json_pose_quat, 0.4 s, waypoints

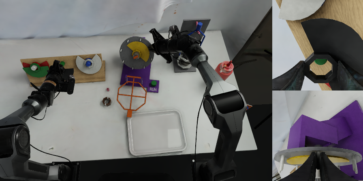R 525 -85 184, 49 51 -70, -49 -50 -71, 5. L 438 343 138, 85 6 -53, -52 34 -79, 42. Camera -5 -8 871, 42 0 -91, -2 -100 -1
{"right": {"position": [0.525, -0.085, 0.184], "rotation": [0.359, -0.855, 0.346, -0.143], "gripper": 0.005}, "left": {"position": [0.438, 0.343, 0.138], "rotation": [0.412, -0.513, 0.708, -0.256], "gripper": 0.042}}

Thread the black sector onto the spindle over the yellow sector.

{"right": {"position": [0.524, -0.083, 0.185], "rotation": [0.360, -0.856, 0.345, -0.138], "gripper": 0.000}, "left": {"position": [0.427, 0.281, 0.153], "rotation": [0.356, -0.506, 0.736, -0.274], "gripper": 0.030}}
